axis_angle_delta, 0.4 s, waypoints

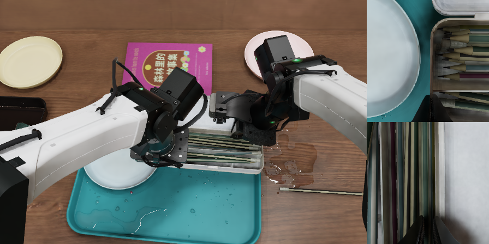R 359 -87 95, 9 41 -91, 100 -7 7, 10. L 312 61 91, 23 1 -97, -6 -100 -3, 2. Camera 1 -14 729, 52 5 -85, 4 -100 -4

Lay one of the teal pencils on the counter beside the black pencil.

right position: -0.2 0.0 -0.6; rotation: 0.15 0.99 0.00 1.0; gripper: 0.9
left position: 0.1 0.0 0.1; rotation: -0.99 -0.13 0.05 0.5; gripper: 0.0
